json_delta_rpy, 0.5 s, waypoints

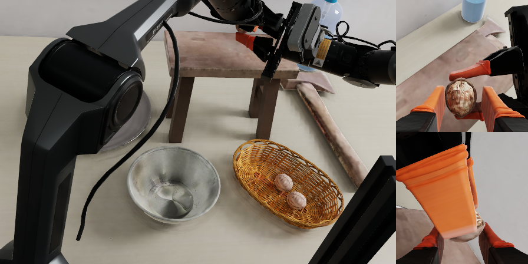R 428 -29 262, 49 87 -2, 78 -43 46, 34. L 417 -17 289, 54 -49 -69, -64 -76 3, 35. Camera -263 201 704, 68 -18 -71, -11 -98 14

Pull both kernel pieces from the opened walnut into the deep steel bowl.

{"right": {"position": {"x": 0.0, "y": 0.0, "z": 0.1}, "grip": 0.27}, "left": {"position": {"x": -0.1, "y": 0.5, "z": -0.9}, "rotation": {"roll": 0.3, "pitch": 0.1, "yaw": 0.1}, "grip": 0.08}}
